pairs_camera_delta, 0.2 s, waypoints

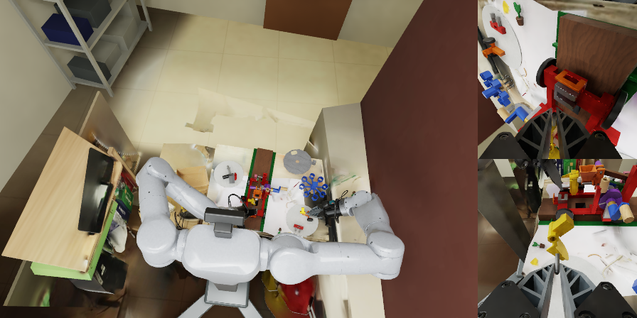R 321 249 1257, -76 27 59, 13 -82 55, 5. L 67 236 1314, 60 -3 80, -78 21 59, 4. Camera 1355, 2 -48 -88

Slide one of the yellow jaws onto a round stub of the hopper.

R: position x=-21 y=-4 z=-3 rotation rx=-0.8 ry=-0.6 rz=+17.9 grip=-5 | L: position x=-1 y=-1 z=+0 rotation rx=+0.0 ry=+0.1 rz=-0.2 grip=-4
